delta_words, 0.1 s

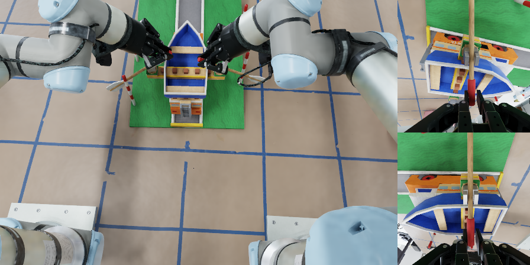R 20 652 481, -57 81 13, -1 15 -99, 17. L -76 648 501, 56 79 24, -22 -14 97, 18. Camera 900, 1 92 39, 100 -1 0

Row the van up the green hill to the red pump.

R up 1 away 7 open 1 L left 1 up 1 away 10 ccw 4 tipright 1 open 1
